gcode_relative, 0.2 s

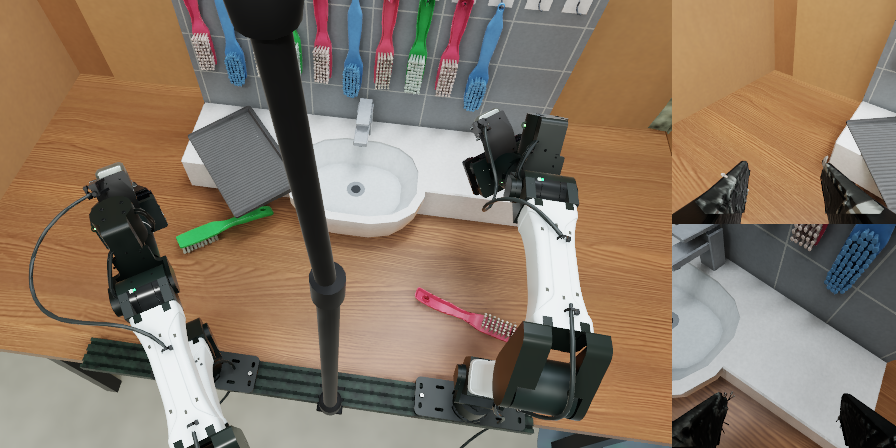R 382 -224 273, 74 24 -62, 48 -84 24, 59. L 213 395 285, 79 55 -26, 57 -82 0, 45. Camera -210 -34 981, 51 7 -86, 13 -99 0

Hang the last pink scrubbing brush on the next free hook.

T1 G91 G1 X-14.7 Y0.0 Z-12.5 A-2.4 B3.3 C2.6 S59.5
T2 G91 G1 X0.0 Y0.0 Z0.0 A0.0 B0.0 C0.0 S45.5
